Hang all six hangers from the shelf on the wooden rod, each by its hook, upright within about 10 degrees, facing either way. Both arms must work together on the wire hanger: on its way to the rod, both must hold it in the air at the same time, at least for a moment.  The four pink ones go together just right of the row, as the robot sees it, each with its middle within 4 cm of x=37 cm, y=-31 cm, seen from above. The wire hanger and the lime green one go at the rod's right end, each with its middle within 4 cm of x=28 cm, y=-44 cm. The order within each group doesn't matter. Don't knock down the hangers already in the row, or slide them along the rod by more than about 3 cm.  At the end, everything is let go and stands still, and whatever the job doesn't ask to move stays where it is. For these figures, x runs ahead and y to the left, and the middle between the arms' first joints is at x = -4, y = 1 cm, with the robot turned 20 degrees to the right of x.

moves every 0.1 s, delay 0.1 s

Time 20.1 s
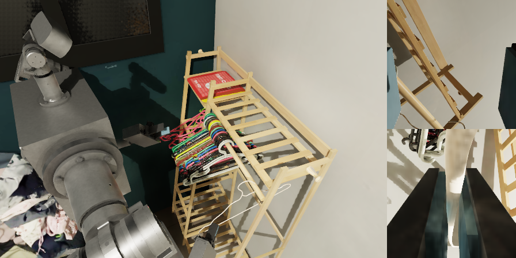C542 R521715357541479589473404490004e494675265 L473658428591458497461420453041e344681424

hold
hold
hold
R505500502
R511500505
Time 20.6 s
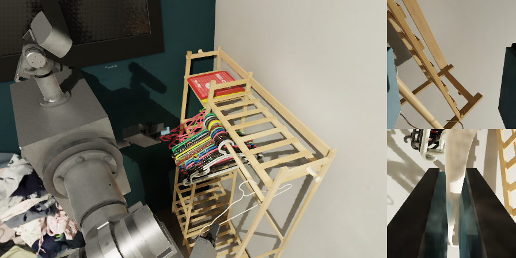C542 R522716357541479589474404490004e494675265 L473658428591458497461420453041e344681424

R509500504
R508501503
R508503503500500501498
R504503501499500504498
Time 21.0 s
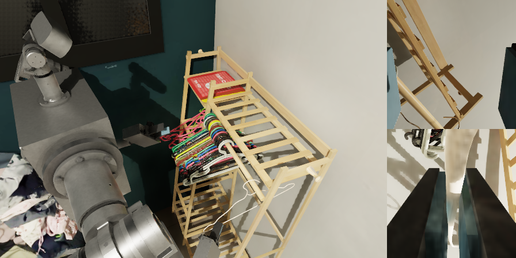C542 R525716359542479589474404490004e496675266 L473658428591458497461420453041e344681424

R500503500497500506498
R497502498497500506498
R495503497498500506498
R494502497498500507498
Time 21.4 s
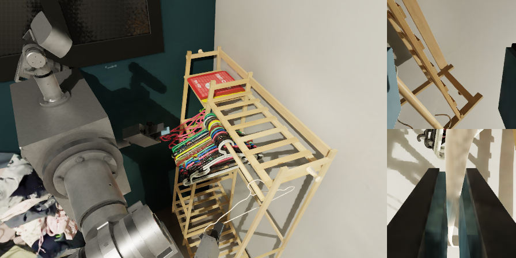C542 R525717359543486589482402493004e497673264 L473658428591458497461420453041e344681424

R494502497497500507498
R495503496498500505498
R496504497498500504498
R498503499499500502528
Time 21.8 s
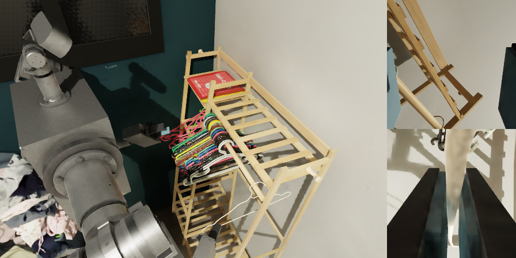C542 R523719358544493590491400497004e497671259 L473658428591458497461420453041e344681424

R500501500500500500527
R500500500500500500517
hold
hold
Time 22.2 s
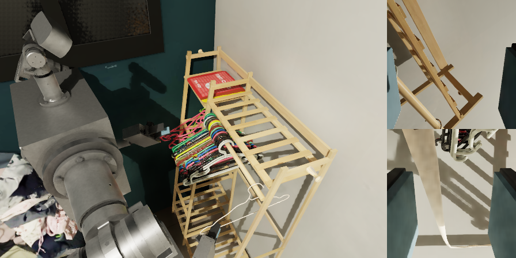C542 R523719358544494590492400497030e497671259 L473658428591458497461420453041e344681424

hold
R498500495
R495500489
R496501490
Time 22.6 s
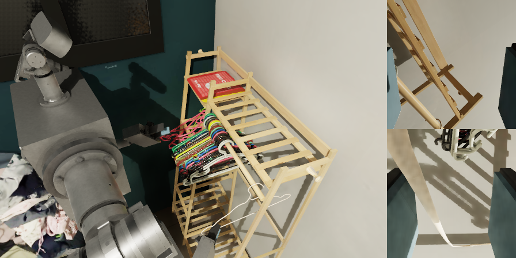C542 R522719356544494590492400497030e496671258 L473658428591458497461420453041e344681424

R495500491
R494498489
R496499490
R490490488
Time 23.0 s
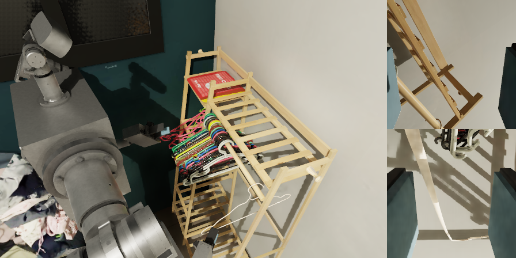C542 R520719351544494590492400497030e495669253 L473658428591458497461420453041e344681424

R481480486
R474475482
R471472482
R473474484
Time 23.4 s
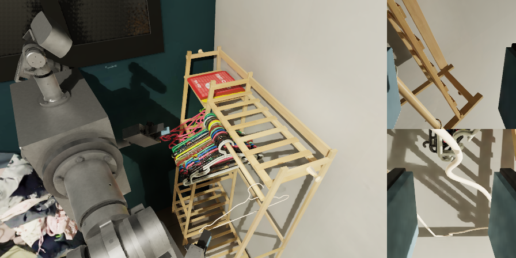C542 R511709346544493590492400497030e493665246 L473658428591458497461420453041e344680424

R476478487
R487489493
R496498497
hold
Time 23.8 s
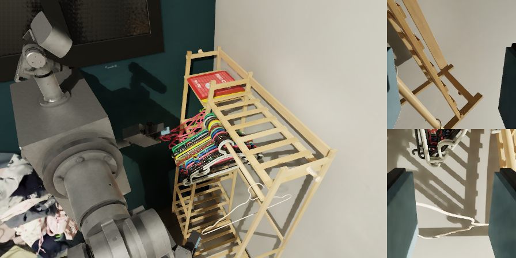C542 R503702342544494590492400497030e491660239 L473658428591458497461420453041e344680424

hold
hold
L502502503501499501500e501501501
L506509510505496504500e502501501
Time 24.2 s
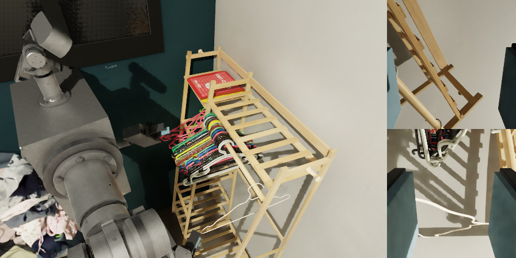C542 R503702342544494590492400497030e491660239 L473658428591458497462420453041e344681424

L510519521511492508500e504501500
L513527532515489513500e505500499
L513534543518486517500e507500498
L510539553521485519500e508500497
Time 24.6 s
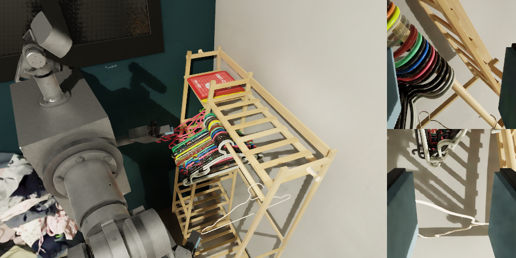C542 R503702342544494590492400497030e491660239 L477669439597474503482426435041e345681423

L503542559521484521500e509500497
L495543564520483523500e508500497
L487542564519484524500e508500497
L479540563518485525500e508500498
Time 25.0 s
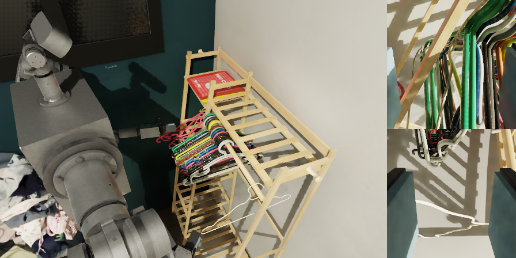C542 R503702342544494590492400497030e491660239 L476691469596508526527456414041e349681422

L473536559515487524500e508500498
L471530551511489521500e507500497
L471524542508490518500e506500498
L477517529506493514500e504500498
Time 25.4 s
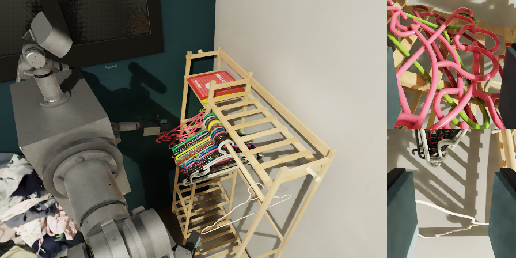C542 R503702342544494590492400497030e491660239 L465704490584530544551483415041e352680421

L485509517504496508500e503500498
L495502506e501500499
hold
hold
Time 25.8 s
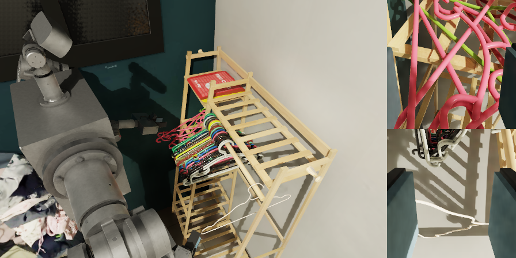C542 R503702342544494590492400497030e491660239 L460708496578536551556493418041e353681421

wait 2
L506506501498501501500e502504510
L521520507493502503500e511511532
L533533518489503507500e524515556
L534536533489501511500e532512572
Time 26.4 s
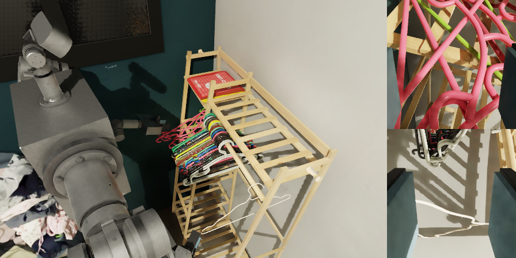C542 R503702342544494590492400497030e491660239 L465715498578543546555488418041e356683430

L526531549490496513500e535505577
L514520554494494512500e531497567
L506508540497495508500e520495543
L503499517500498502500e508497517
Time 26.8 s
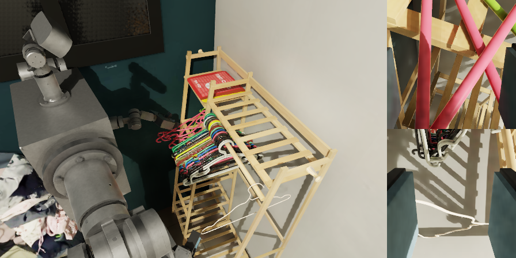C542 R503702342544494590492400497030e491660239 L474726518565562543563488423041e369685457

L501499503
hold
hold
hold
L502504502500500501485
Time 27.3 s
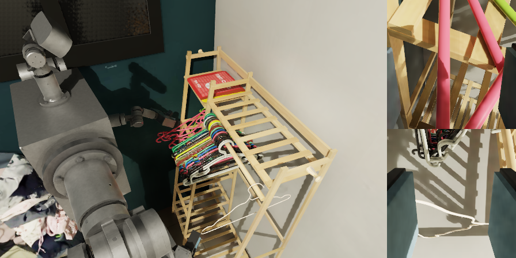C542 R503702342544494590492400497030e491660239 L475726519565562543563488423041e370684461

L505508504499500501485
L505510505499500500495
L504511505
L504511504
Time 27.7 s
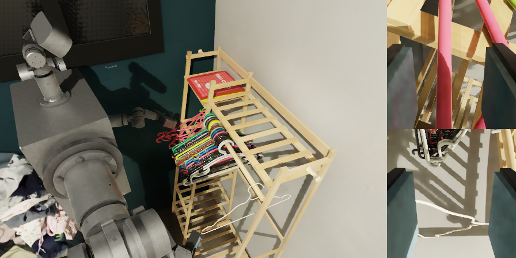C542 R503702342544494590492400497030e491660239 L476730520565563542563488423027e372684462

L504509504
L506509505
L507508505
L506506504
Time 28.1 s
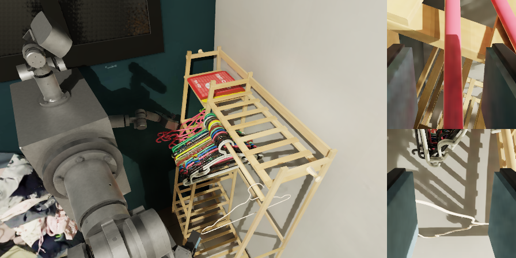C542 R503702342544494590492400497030e491660239 L478735522564564543563488423027e375683463

L505505504
L505504503
L504502502
L502501501500499501473
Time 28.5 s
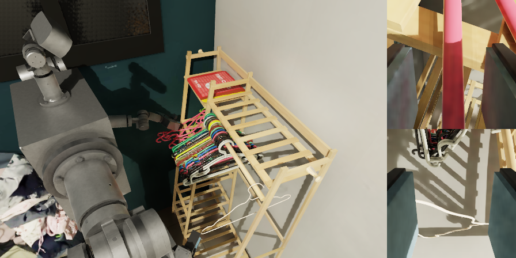C542 R503702342544494590492400497030e491660239 L480737523564564543563488423027e377683463

L500500501500499501473
L500500500500500500488
L500500500500500500493
L500500500500500500493
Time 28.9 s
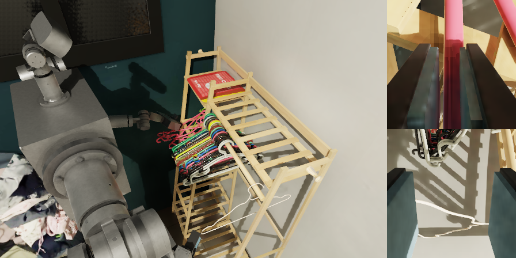C542 R503702342544494590492400497030e491660239 L480737524564564543563488424007e378683463

L500500500500500500493
L499492499500500498493
L499484499500501497493
L499475497500501493493
L497469495499501489493
L495469493499501487493
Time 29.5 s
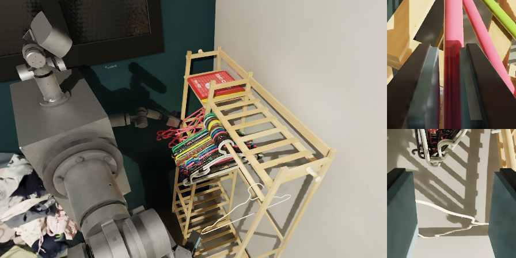C542 R503702342544494590492400497030e491660239 L481728523569558542562482423007e374683463

L494468493499501485493
L494476494499500487493
L495480495499500489493
L497490496499500494493
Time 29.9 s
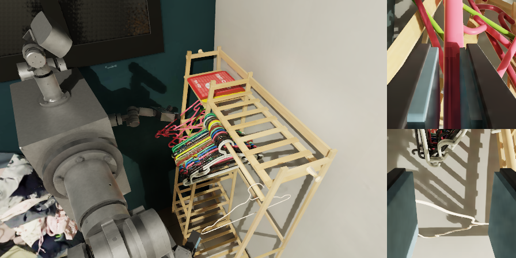C542 R503702342544494590492400497030e491660239 L479715520580543541556470423007e365685460

L499499499
hold
hold
hold
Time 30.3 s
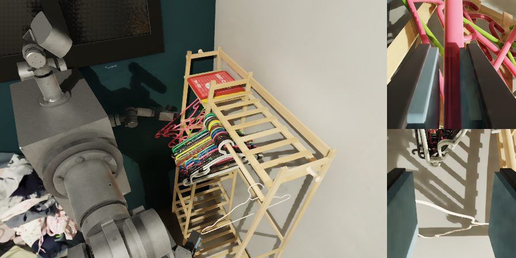C542 R503702342544494590492400497030e491660239 L478714519582541541555467423007e362685458

hold
L497499495499501498493e494500498
L491498481495501493493e482501490
L483496463490502487493e467500480
L474491450487503483493e455498472
L465483442483504480493e447492467
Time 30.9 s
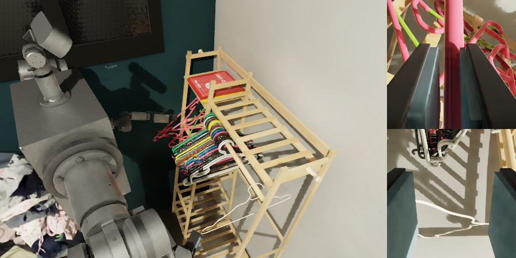C542 R503702342544494590492400497030e491660239 L474711508588531535546451426007e353685453

L459476440481504479493e445487465
L457469445481503480493e447482466
L459468453482503482493e454479471
L467473464486503486493e466481477
